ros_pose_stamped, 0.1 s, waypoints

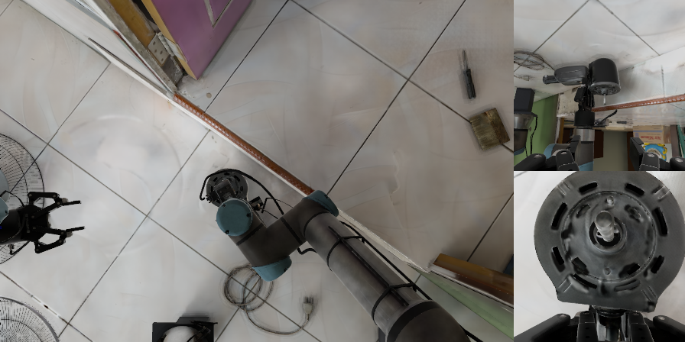R 372 159 88, 0 0 -100, 48 -88 0, 28. L 368 531 295, 17 -92 -34, 98 18 0, 56. Camera 412 106 1130, 8 1 -100, 1 -100 -1
right_pose: {position: {x: 0.3717, y: 0.1591, z: 0.0884}, orientation: {x: 0.968, y: 0.249, z: -0.002, w: 0.001}}
right_gripper: {position: 0.0282}
left_pose: {position: {x: 0.3677, y: 0.5309, z: 0.2946}, orientation: {x: 0.525, y: 0.629, z: -0.367, w: 0.440}}
left_gripper: {position: 0.0563}

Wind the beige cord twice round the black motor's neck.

right_pose: {position: {x: 0.3712, y: 0.1532, z: 0.1614}, orientation: {x: 0.968, y: 0.251, z: 0.002, w: 0.000}}
right_gripper: {position: 0.0000}
left_pose: {position: {x: 0.3674, y: 0.5313, z: 0.2949}, orientation: {x: 0.524, y: 0.631, z: -0.369, w: 0.437}}
left_gripper: {position: 0.0566}
